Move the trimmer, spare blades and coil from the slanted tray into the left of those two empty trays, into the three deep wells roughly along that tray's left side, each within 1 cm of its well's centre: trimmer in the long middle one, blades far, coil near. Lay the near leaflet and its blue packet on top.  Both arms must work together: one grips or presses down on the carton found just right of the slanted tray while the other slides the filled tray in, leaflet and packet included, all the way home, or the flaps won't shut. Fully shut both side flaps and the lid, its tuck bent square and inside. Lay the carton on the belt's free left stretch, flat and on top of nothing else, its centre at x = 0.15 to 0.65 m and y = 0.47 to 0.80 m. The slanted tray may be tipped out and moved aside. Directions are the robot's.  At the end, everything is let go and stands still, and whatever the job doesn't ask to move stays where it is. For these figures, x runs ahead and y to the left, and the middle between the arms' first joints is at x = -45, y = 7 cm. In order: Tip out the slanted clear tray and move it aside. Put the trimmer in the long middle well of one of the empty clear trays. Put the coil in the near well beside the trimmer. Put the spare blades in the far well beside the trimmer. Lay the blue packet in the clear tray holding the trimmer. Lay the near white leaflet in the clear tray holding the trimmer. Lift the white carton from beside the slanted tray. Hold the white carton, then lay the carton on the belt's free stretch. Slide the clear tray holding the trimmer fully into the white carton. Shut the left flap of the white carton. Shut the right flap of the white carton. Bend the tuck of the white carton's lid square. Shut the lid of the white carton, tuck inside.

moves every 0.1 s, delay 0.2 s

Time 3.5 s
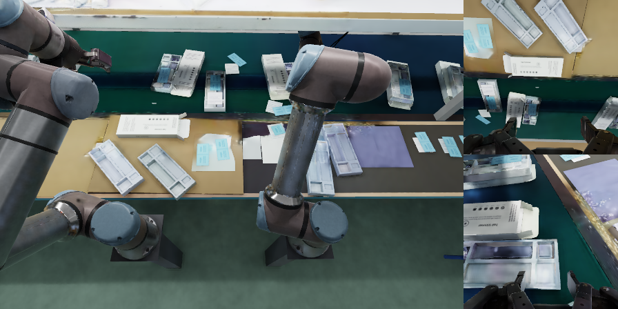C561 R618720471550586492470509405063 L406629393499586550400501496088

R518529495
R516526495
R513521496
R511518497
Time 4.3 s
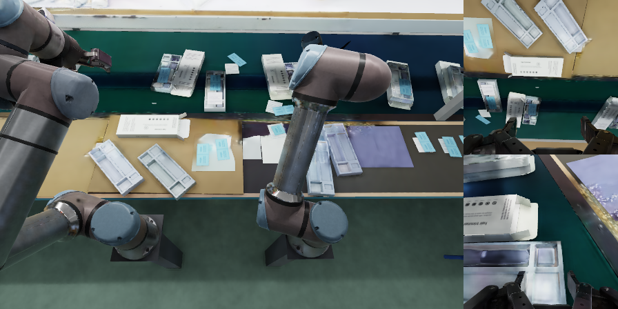C561 R625730470550586492470509405063 L406629393499586550400501496088

R502502499
R501501499
hold
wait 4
R500500500500500500460
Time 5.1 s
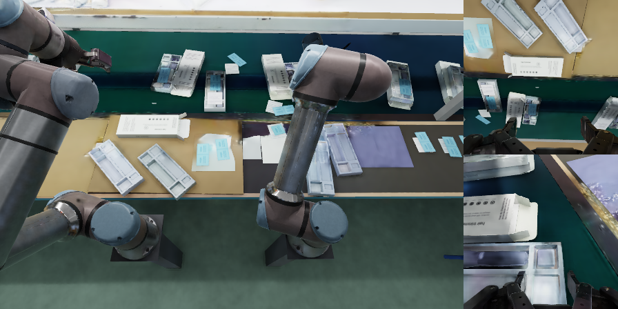C561 R625731470550586492470509405063 L406629393499586550400501496088

R500500500500500500460
R500500500500500500460
hold
R500500500499500500460
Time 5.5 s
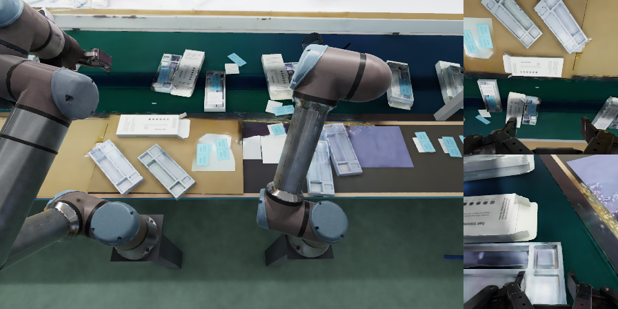C561 R625731470550586492470509405055 L406629393499586550400501496088

R500500500499500500460
R500500500499500500460
hold
hold
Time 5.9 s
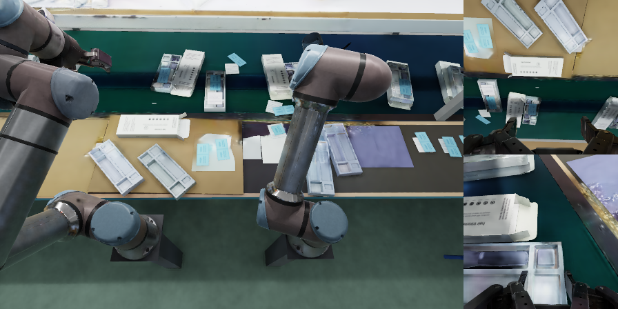C561 R625731470550586492470508405055 L406629393499586550400501496088

hold
hold
R500500500
R499499500
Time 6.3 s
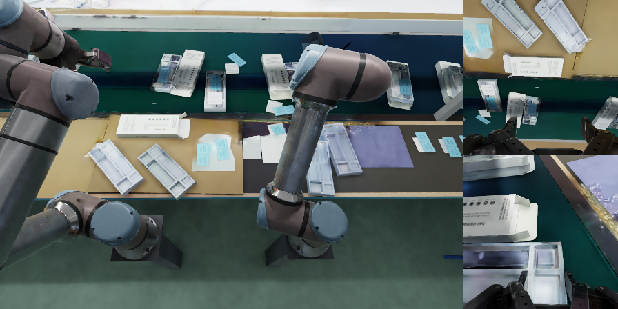C561 R625731470550586491470508405055 L406629393499586550400501496088

R499488500
R499477500
R497466493
R495458487
R490460465502501500490
R485467444502503501490
R495475424502510501490
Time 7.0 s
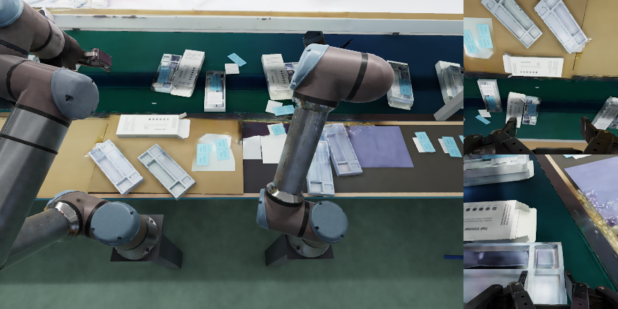C561 R624723466550586491470507405055 L406629393499586550400501496088

R507481411502518500490
R522486403502526500490
R532489400502531500490
R538491398505535502490
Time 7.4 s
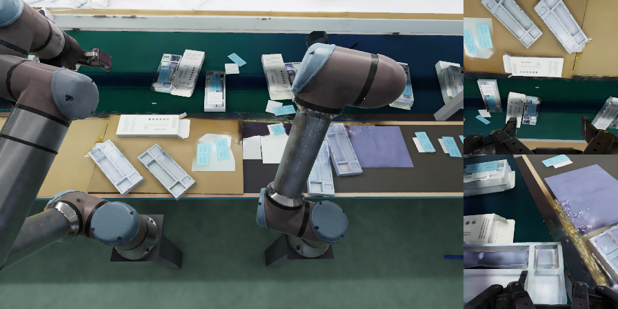C561 R625719449548586487461508408055 L406629393499586550400501496088

R541491398508538504490
R540491400515539507490
R539491403520539510490
R535491409526538512490
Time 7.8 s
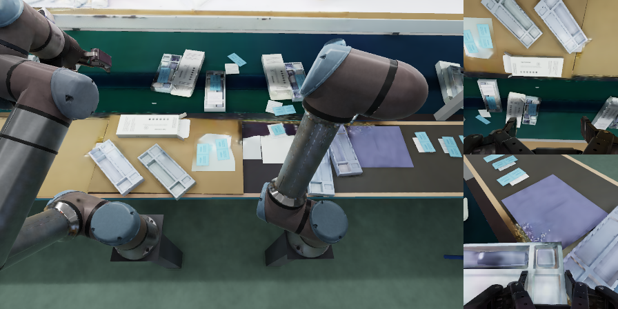C561 R635717425541588477436510424055 L406629393499586550400501496088

R533490415531537513490
R530490421534535513490
R529489425537534513490
R528488429538533513490
